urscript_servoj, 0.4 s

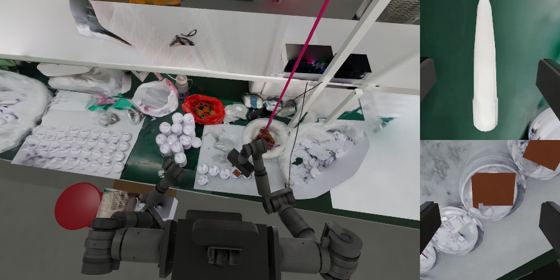R joints 135 -105 -106 -83 2 130 65, 396 -108 82, 0 0 -100, -67 -74 0, 60. L joints -95 -99 136 -122 17 134 -135, 353 287 40, 9 15 -98, 98 18 12, 59. Camera 38 39 1289, 40 2 -92, 6 -100 1
servoj([2.3562, -1.8342, -1.8494, -1.4400, 0.0281, 2.2606, 1.1371]) # right
rq_move(63) # right
servoj([-1.6615, -1.7332, 2.3673, -2.1274, 0.2990, 2.3324, -2.3627]) # left
rq_move(67) # left

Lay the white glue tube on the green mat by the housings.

rq_move(62) # right
servoj([-1.7077, -1.7365, 2.3855, -2.1543, 0.2685, 2.3990, -2.3893]) # left
rq_move(65) # left
